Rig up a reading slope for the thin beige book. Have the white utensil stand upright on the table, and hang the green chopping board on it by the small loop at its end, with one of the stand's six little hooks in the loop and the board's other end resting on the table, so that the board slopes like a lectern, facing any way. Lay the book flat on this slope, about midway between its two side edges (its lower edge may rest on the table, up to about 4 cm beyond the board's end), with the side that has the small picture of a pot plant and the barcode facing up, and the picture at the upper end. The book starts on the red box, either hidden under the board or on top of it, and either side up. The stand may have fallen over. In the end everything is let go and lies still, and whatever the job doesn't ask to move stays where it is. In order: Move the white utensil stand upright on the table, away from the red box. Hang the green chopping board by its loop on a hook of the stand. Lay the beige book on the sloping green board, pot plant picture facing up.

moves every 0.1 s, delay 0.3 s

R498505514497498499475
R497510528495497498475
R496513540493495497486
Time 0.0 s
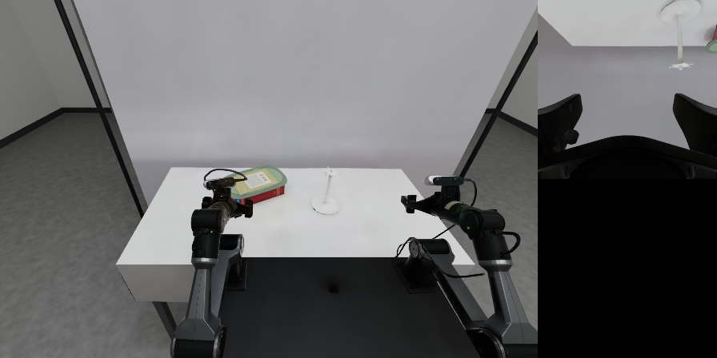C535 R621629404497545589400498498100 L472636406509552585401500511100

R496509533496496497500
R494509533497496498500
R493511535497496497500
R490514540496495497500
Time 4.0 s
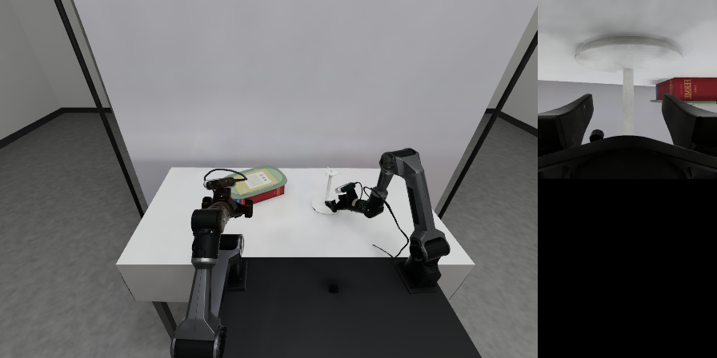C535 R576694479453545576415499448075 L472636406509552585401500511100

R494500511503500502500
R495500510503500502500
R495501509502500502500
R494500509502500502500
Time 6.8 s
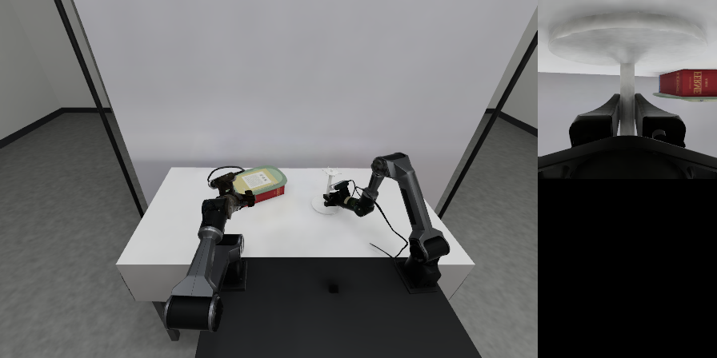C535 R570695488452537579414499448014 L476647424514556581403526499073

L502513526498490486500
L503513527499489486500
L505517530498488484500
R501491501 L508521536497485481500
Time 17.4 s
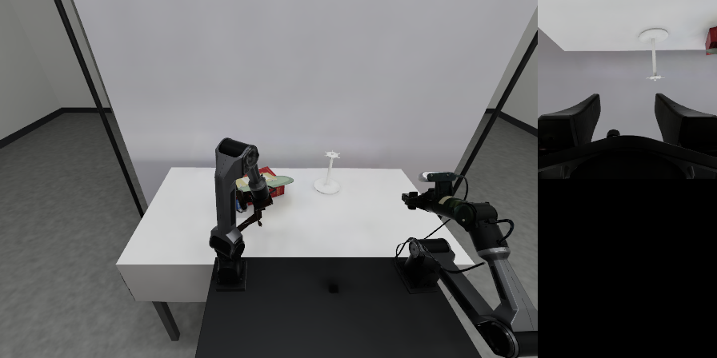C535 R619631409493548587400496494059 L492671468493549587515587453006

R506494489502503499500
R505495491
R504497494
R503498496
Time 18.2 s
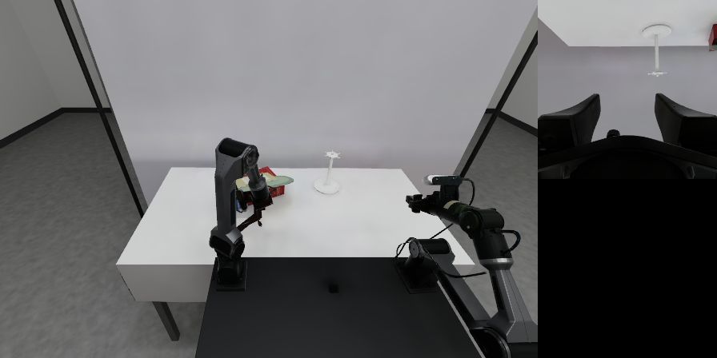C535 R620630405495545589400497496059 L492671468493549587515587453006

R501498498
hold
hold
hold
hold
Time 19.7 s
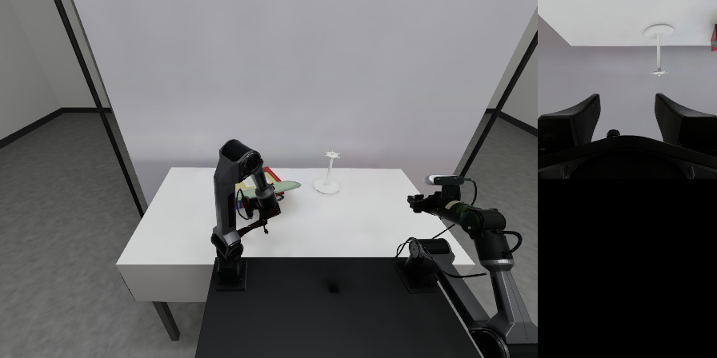C535 R621629404496545589400498497059 L499668455494545589515589456005

L501510474496498500496
L498510482496499500496
L497509485497499501496
L497506488
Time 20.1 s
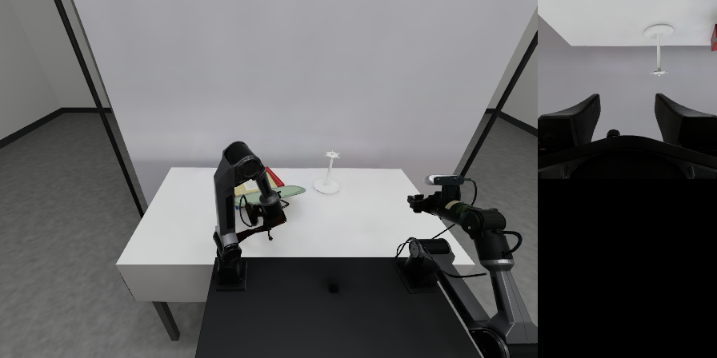C535 R621629404496545589400498497059 L503668446494545589515589456005

L497503490501499501496
L496502491502498502496
L495500492503498502496
L495499493504498502496
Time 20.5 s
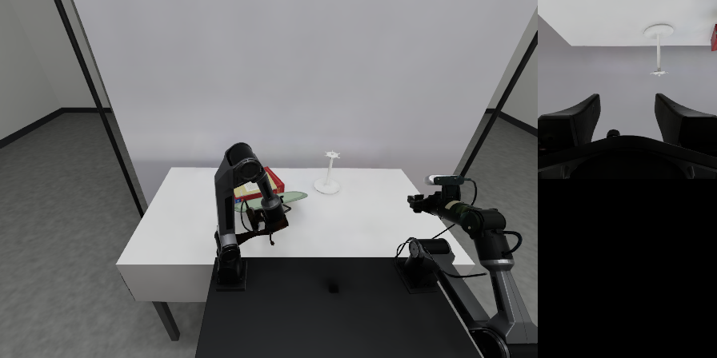C535 R621629404496545589400498497059 L504670441495549587516587453005

L495499494504498503496
L493499497503498503496
L492499500503498503496
L493498502503498502496
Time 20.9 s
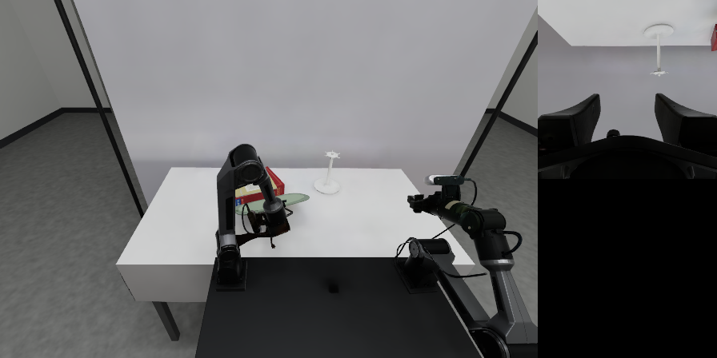C535 R621629404496545589400498497059 L506671438495548588516587453005

L493498502503499502496
L493498502502499502496
L493498502502499502496
L494499502502499502496
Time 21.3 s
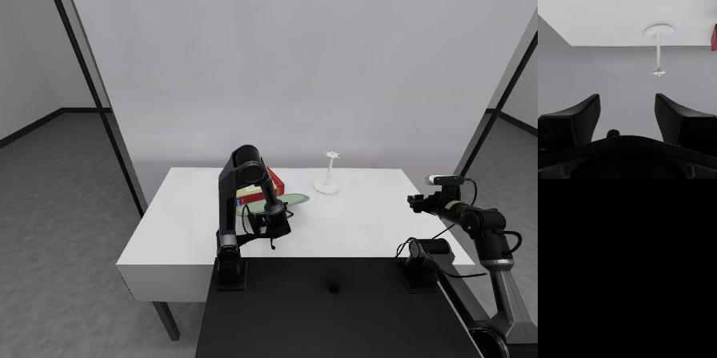C535 R621629404496545589400498497059 L506671437495547588516587454005

L495499501
L498499501
hold
hold
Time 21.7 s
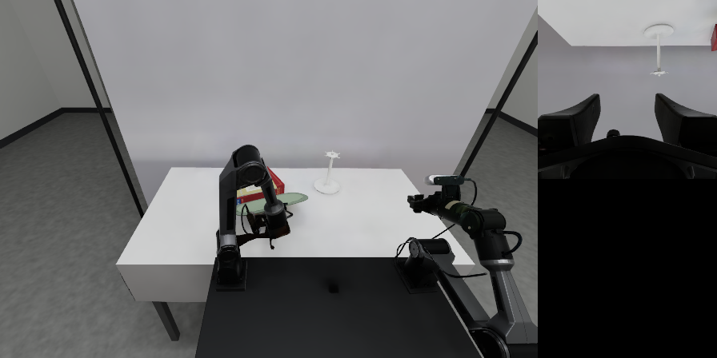C535 R621629404496545589400498497059 L504671437493546589516588456005

hold
L514499503499508501496
L529498505497516501496
L540496506497522502496
L548494505497525501496
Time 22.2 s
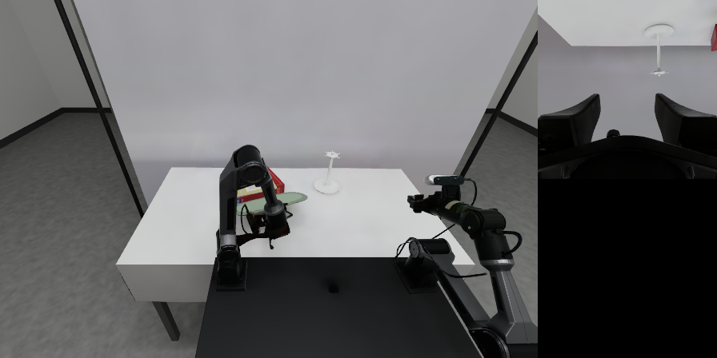C535 R621629404496545589400498497059 L504670438493545589515589456005

L551490505500525501496
L552486506502525501496
L551482506504524502496
L550479507506524502496
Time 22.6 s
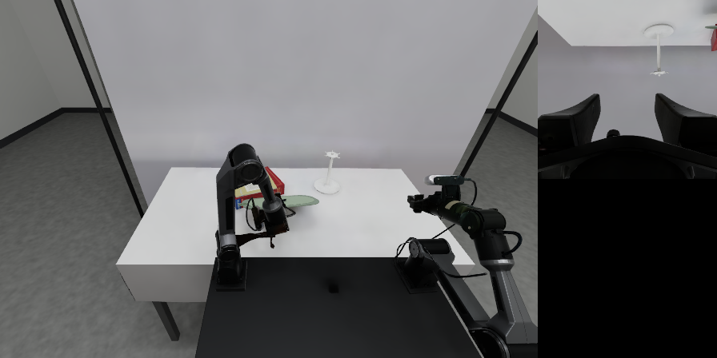C535 R621629404496545589400498497059 L514670439510547588501588453005

L550477507508523503496
L549475508509523503496
L548474509511522503496
L547475509512521504496
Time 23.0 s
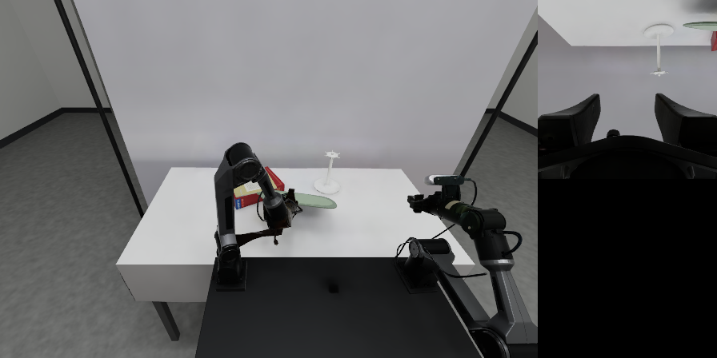C535 R621629404496545589400498497059 L528666441531544584485590458005

L546475510514520505496
L545477511514519505496
L544479513515518505496
L543480514516518505496
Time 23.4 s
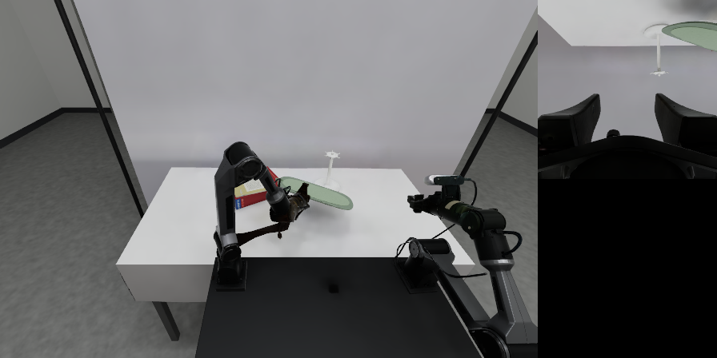C535 R621629404496545589400498497059 L542660444548537580472593474005

L542482515517518505496
L542483516518517505496
L541487518519517504496
L539489520519516503496
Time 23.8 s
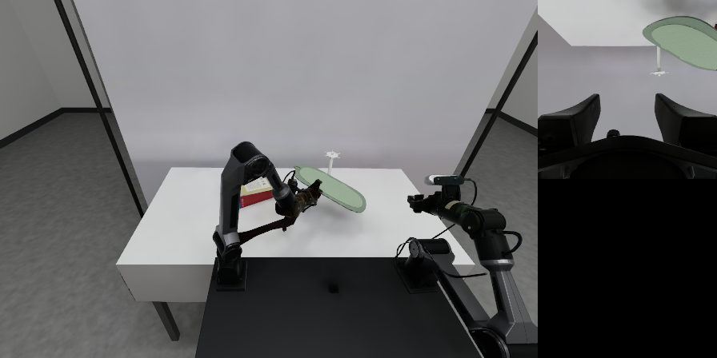C535 R621629404496545589400498497059 L554657448562529573462592495005

L536497521519517502496
L532502521517516502496
L524500516513512500496
L518501513510510499496
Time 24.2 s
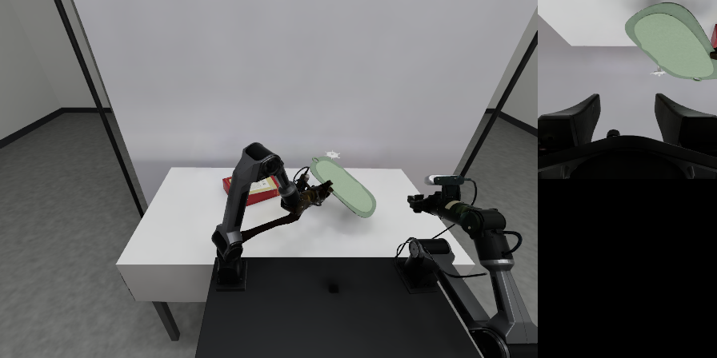C535 R621629404496545589400498497059 L566659453573523564456588518005

L513500512508507498496
L511498511507506497496
L510496510506505497496
L508493510506504497496
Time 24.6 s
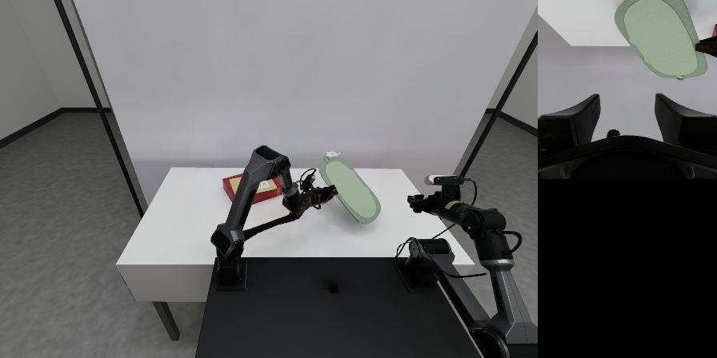C535 R621629404496545589400498497059 L572666457581521555456583533005

L508491510505503496496
L507490509505502496496
L507490509504502496496
L506490510504502496496
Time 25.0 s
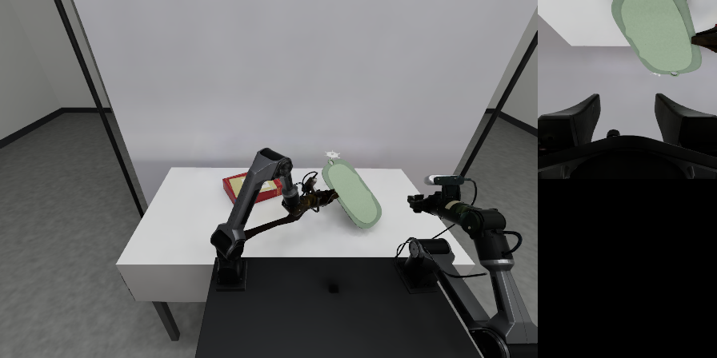C535 R621629404496545589400498497059 L574671458584520550457582539005

L506489510504502496496
L506487508504501496496
L505484508504500496496
L505482508503499496496
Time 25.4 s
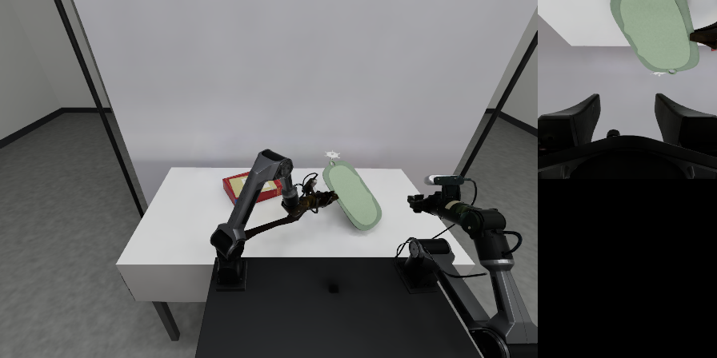C535 R621629404496545589400498497059 L574674459586520547459581541005

L505482508503499496496
L504482508503499496496
L504482508503499496496
L503485506503499497496
L502488504502499497496
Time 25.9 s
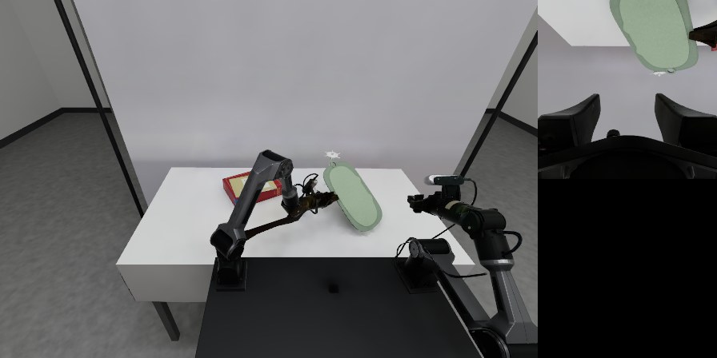C535 R621629404496545589400498497059 L575674459587520546459581542005

L501491503
L500494502
L499496502
L499498501
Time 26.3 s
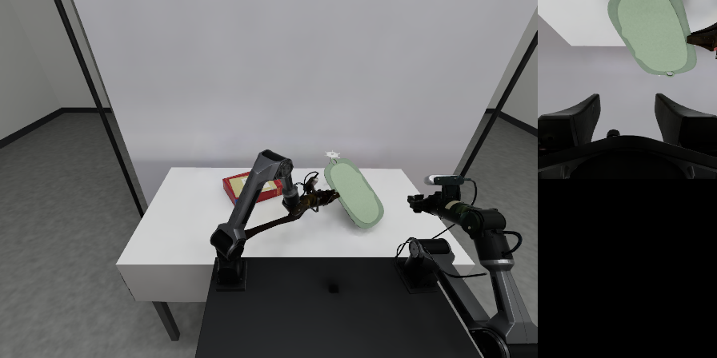C535 R621629404496545589400498497059 L576672460587517546461581544005

hold
hold
hold
hold
